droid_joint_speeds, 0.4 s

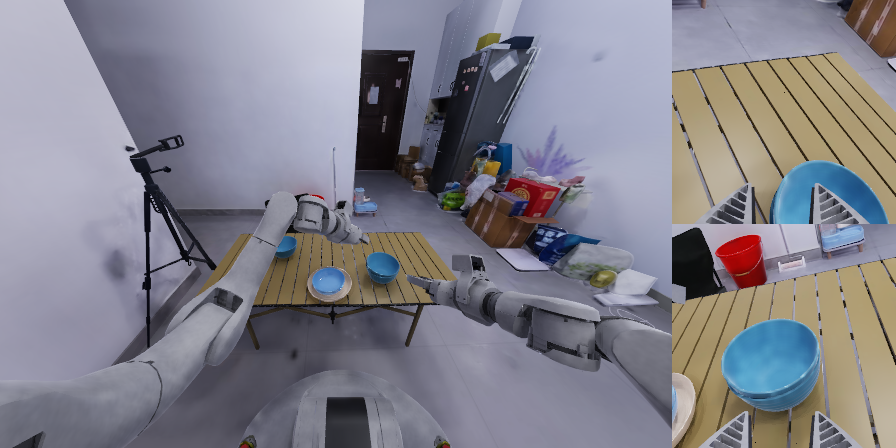R joints -81 -36 27 -148 88 -55 -35, 471 -236 171, 80 22 -55, 9 -96 -26, 38. L joints 13 9 22 -98 -81 75 46, 644 -77 196, 57 -49 -65, -45 -86 25, 35. Base. Camera 38 25 629, 86 0 -50, 0 -100 0

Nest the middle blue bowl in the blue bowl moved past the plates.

[0.00, 0.00, 0.00, 0.00, 0.00, 0.00, 0.00, 0.67, -0.03, 0.11, 0.06, -0.11, -0.44, -0.03, 0.34, 0.66, 0.000, 0.000, 0.000]
